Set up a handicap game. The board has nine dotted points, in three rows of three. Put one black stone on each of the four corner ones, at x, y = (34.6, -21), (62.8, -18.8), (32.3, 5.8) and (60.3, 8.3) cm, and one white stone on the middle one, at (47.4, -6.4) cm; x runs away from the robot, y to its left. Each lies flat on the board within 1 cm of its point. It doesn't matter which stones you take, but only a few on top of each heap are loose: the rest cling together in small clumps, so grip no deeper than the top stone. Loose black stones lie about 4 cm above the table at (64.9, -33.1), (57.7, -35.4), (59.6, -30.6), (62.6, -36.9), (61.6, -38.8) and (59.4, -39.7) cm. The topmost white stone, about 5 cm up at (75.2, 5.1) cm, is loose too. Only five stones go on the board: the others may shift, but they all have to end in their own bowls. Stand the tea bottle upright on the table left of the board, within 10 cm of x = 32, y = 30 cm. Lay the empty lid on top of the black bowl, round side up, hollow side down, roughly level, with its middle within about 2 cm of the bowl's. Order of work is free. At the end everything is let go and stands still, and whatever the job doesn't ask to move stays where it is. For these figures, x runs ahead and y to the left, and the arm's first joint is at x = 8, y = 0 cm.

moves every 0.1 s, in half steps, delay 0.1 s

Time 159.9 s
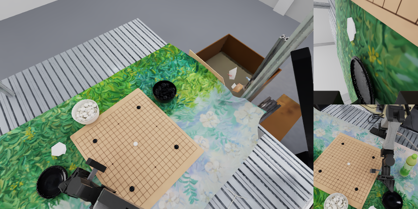C560 R403695266420547536544588482026

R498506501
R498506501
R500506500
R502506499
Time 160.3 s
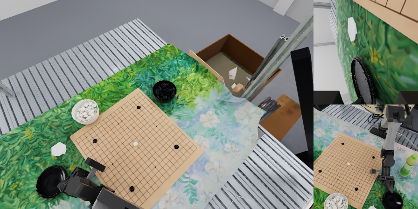C560 R402694266419547536543588482026

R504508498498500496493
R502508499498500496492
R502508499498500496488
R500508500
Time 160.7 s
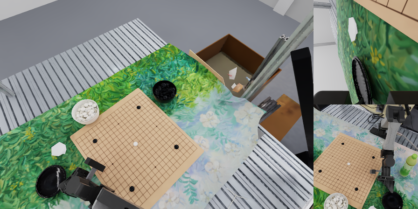C560 R401694266419547536543588482015

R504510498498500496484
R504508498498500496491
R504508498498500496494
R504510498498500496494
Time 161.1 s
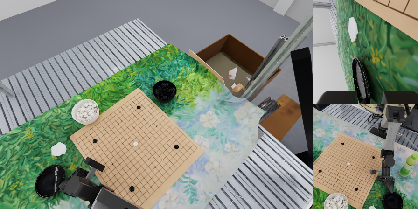C560 R401694266419547536543588482006

R504508498498500496494
R504508498
R504508498
R504502498499500498494
R502496499
R500482500502500504494
R498466501502500506494
R494442502505500511494
R491420504507500517494
R489406505510500520494
R487400505511500521495
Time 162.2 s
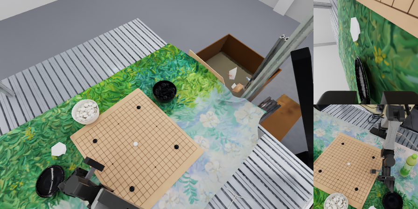C560 R401692266419546536542589482006

R489418505509500518495
R493438503506500515495
R494454500505500513495
R494458500505500511495
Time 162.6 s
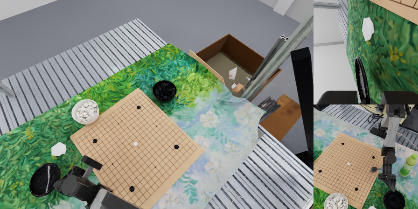C560 R400686267417542537539591484006

R494458502505500511495
R494458500505500511495
R494458500505498511495
R496466500504500509495
R496480502503500507495
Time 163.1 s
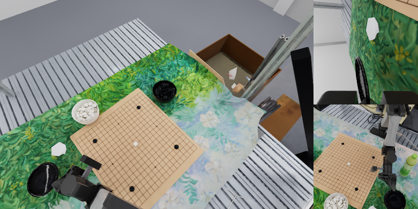C560 R399682267416540537537592485006

R498492501
hold
hold
R502506499
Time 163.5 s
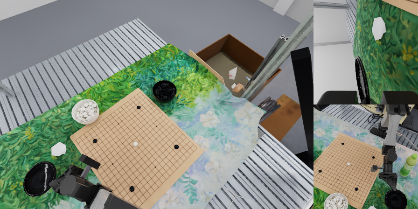C560 R399679267415537538534593486006

R504508498
R504508498
R502508499
R500506500
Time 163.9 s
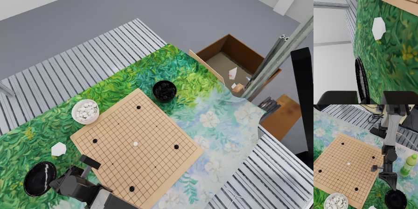C560 R399680267415536538534593486006

R500504500
R500504500
R500504500
R500504500
R500504500
R500504500
R500504500
R500504500
R501494508507498497495
R504484516513498495495
R508468531524496490495
R513452542534494488495
R517430558546494486495
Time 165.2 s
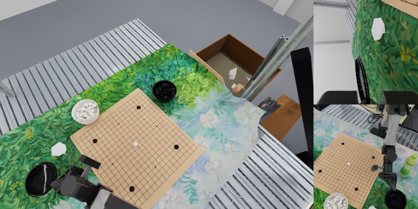C560 R400680267416538538537592490006

R520414570553492487495
R525418572558492483495
R530432570558492479495
R538448567557492475495
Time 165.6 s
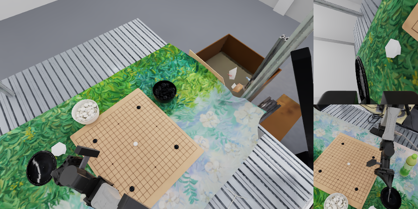C560 R403670277417533545542590512006

R544458566555494471495
R549462569557494470495
R550460570557496470495
R553462573558496472495
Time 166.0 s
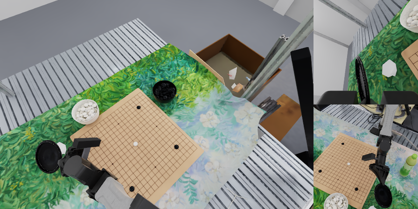C560 R409666287420531551552578534006

R558464574557496470495
R562468574557498470495
R566470573556498469495
R566476568556498467495
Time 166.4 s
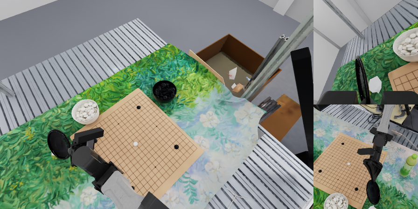C560 R417663298424528558561560551006

R568480567555500465495
R570484567553500466495
R570480567553500466495
R571476568555502465495
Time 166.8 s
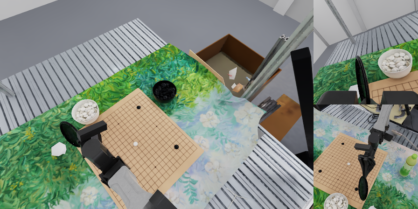C560 R427663308428527564569536562006

R569470569555502465495
R567466570555502465495
R568466572554502463495
R570468571553504461495
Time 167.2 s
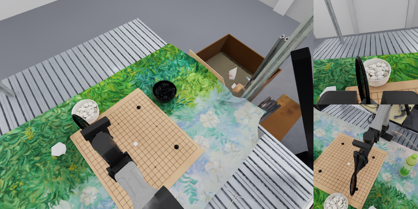C560 R436663318433524571574510566006

R570474571551504460495
R569480569550506458495
R570486571547506455495
R570494571544508454495
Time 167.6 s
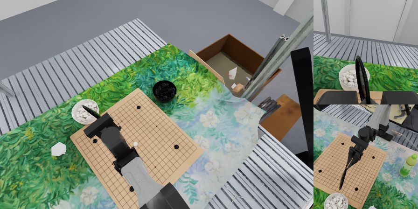C560 R446659328439518577575482564006

R570498571543508452495
R568492572543508450495
R566486573543510452495
R565478575543510452495
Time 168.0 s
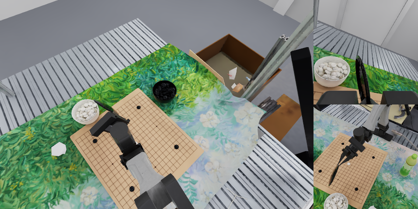C560 R455661337445517582570456556006

R564472578543510452495
R567466581543512452495
R569464580543512452495
R573468578543514450495
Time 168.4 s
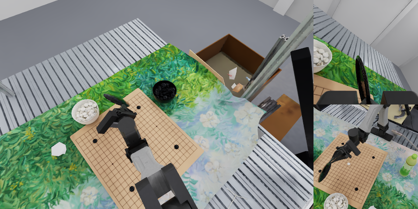C560 R464661347451515586559433545006

R576474575542516449495
R581478571537516448495
R584480569536518451495
R567476553530514462495
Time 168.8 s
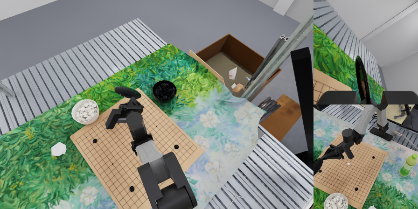C560 R475662357459512590544416531006

R568480550529514465495
R571484547528514463495
R570486545527514465495
R580494543523516467495
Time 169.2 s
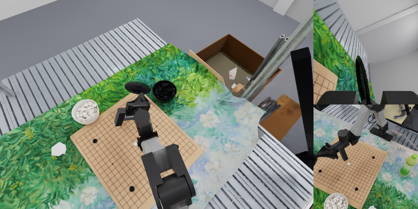C560 R484663363466509594531407520006

R583498540523516467495
R583496540524516469495
R581498536522514469495
R573496531521512472495
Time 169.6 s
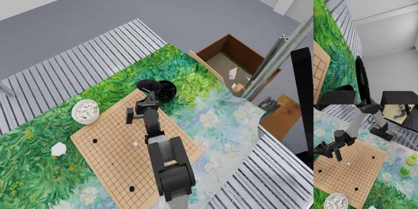C560 R496668368474507596518402512006

R561490527519510477495
R548486524518508480495
R537484522517506482495
R532484520513504484495
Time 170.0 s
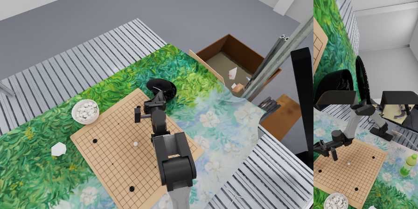C560 R506671371481504598510401506006

R523484514510502487495
R523486514511502489495
R523488514509502490495
R523492514509502490495
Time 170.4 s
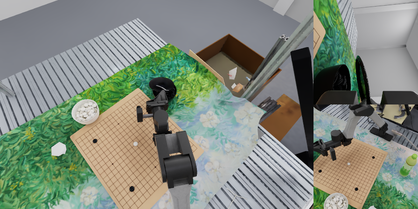C560 R508671372482502598506400503006

R525494514506504489495
R525492514509504490495
R520490513507504491495
R520490511507502491495
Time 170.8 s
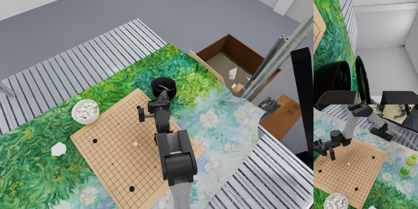C560 R511672373483502599504400503006

R517488510506502493495
R515488511506502493495
R513488510506502493495
R511490511506502493495
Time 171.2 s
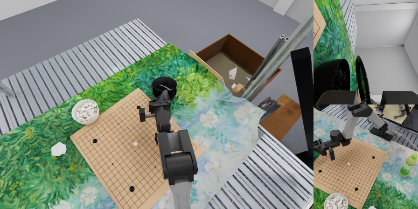C560 R512672373484502599502400502006

R511490511506502493495
R510490509504502494495
R509492507
R508492503
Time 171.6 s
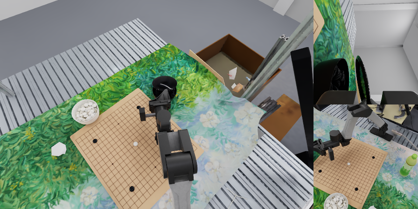C560 R512671374485501599501400501006

R503494503
hold
hold
hold
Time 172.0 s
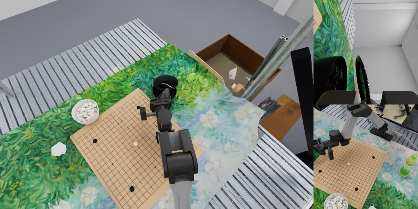C560 R513670374485500599499400500006

hold
R498506496
R500512494
R501522491
R501532487
R502544484496498500495
R501548482494498500495
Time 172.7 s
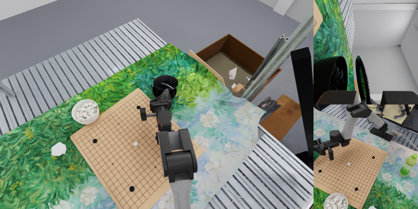C560 R513672374485499599500400499006

R503548480491500499495
R503544481489500500495
R504536483491500499495
R503534486491500499495
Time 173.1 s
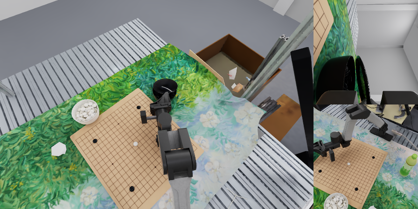C560 R513676373484501599499400501006

R503538486489500500495
R503538486489500500495
R503542486488500498495
R503546486487500499495
R503548486487500499495
R503550486485500500495
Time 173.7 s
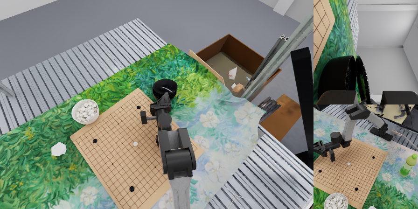C560 R513677372484501599499400501006

R503550486484500498495
R503550486484500498495
R503550486484500498495
R503550486484500498495
R503550486484500498495
R503550486485500500495
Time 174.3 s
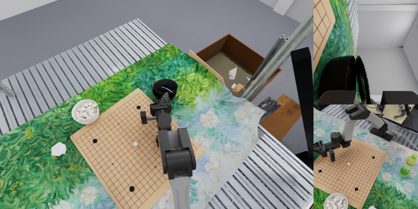C560 R513677372484501599499400501006

R504548488485502500495
R503538490487502499495
R502526495489502500495
R503514497494502500495
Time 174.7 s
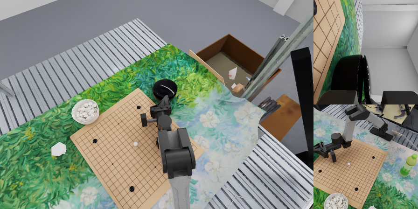C560 R513682371484506599498400505006

R502508499
hold
hold
hold
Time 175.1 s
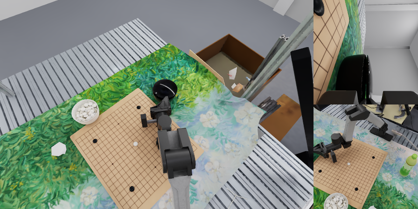C560 R513683370484508598498400507006

R500498500498500501514
R500494500500500500509
R500492500500500500508
R500494500
R500490496
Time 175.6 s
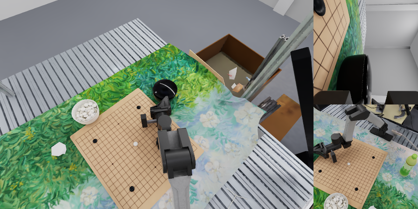C560 R513683370484508598498400508014

R502490488
R503490481
R505490474
R505492474
R505492474
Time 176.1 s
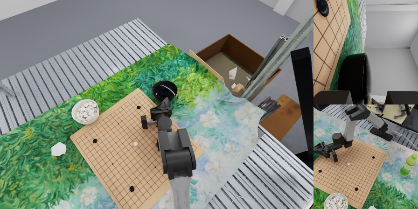C560 R513683368484508598497400508014

R506490472
R506490467
R506456467506500504506
R506422467512500504506
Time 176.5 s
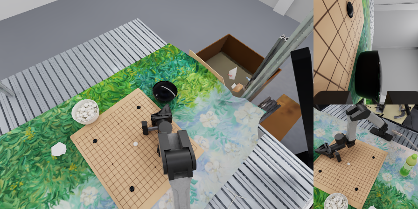C560 R515690362484516597497401516015

R505404470512500502512
R501384482513500501509
R501376491513500501514
R501382491509500501508
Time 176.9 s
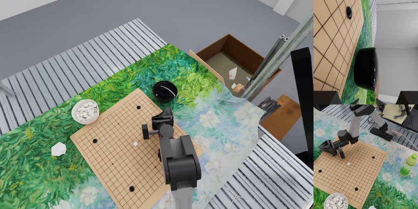C560 R516684355485520597497402519031

R502400488504500500512
R502418488502500499506
R502432488502500499509
R503440490
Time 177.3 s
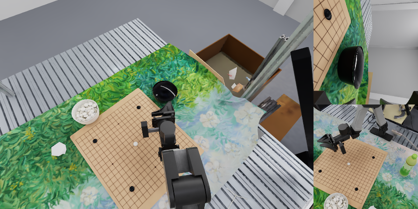C560 R516673353485521597496402521045

R501446493504500500505
R500444496507500501500
R500446500509500501500
R499446503513500501500
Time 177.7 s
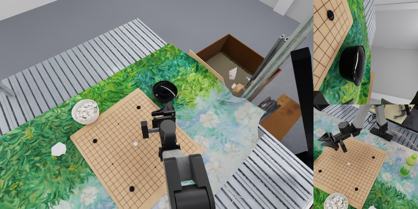C560 R516671352485526595496403526049

R500448504516500502500
R500446504516500502500
R500446504516500502500
R500446504516500502500
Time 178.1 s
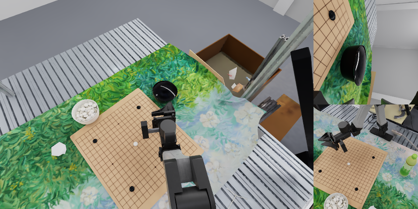C560 R516671351485527595496404527049

R500448504516500502500
R500460504513500501500
R500474504509500501500
R499486503506500500500
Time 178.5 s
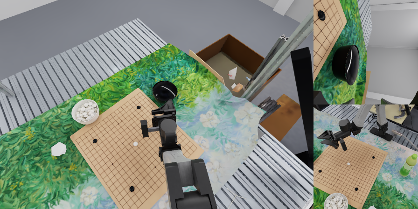C560 R516666352485522596496403522049

R499492503
R499494503
hold
hold
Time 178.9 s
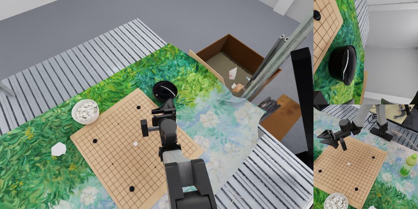C560 R516665352485520597497402520049

hold
hold
hold
hold
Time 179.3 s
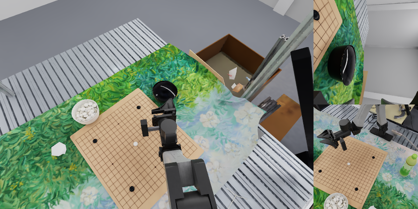C560 R516664352485520597497402519049

hold
hold
hold
hold
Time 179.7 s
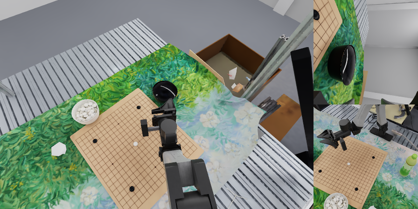C560 R516664352485520597497402519049

hold
hold
hold
hold
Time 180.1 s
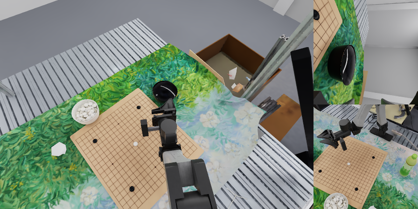C560 R516664352485520597497402519049

done
